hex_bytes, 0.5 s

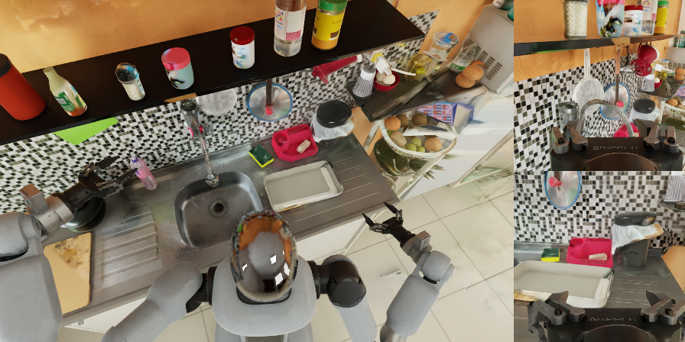R 442 1068 504, -42 28 86, 90 -2 44, 102. L -377 674 459, 56 22 80, 82 -2 -57, 74. Camera 1243, -1 84 54, 100 2 0

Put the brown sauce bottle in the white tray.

800800800800800800000BFD572452ACA9377AD4B1
